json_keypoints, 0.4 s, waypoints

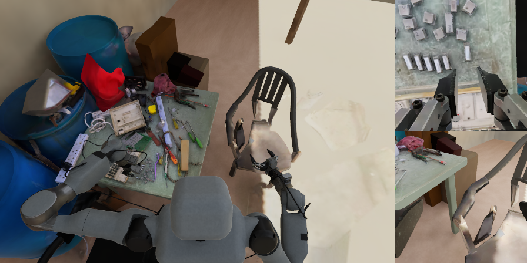R 420 -313 181, 92 30 -27, 31 -95 2, 100. L 338 391 48, -1 0 -100, -95 31 1, 22. Camera -97 -3 1207, 53 2 -85, 1 -100 -1
{"right": {"points": [310.1, -348.0, 213.6, 401.1, -255.3, 179.7, 438.8, -369.7, 182.1]}, "left": {"points": [339.1, 390.8, 168.3, 318.6, 397.7, 48.4, 358.3, 384.9, 48.1]}}

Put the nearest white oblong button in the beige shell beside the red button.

{"left": {"points": [331.5, 379.4, 168.8, 310.8, 387.2, 48.9, 350.9, 372.7, 48.6]}}
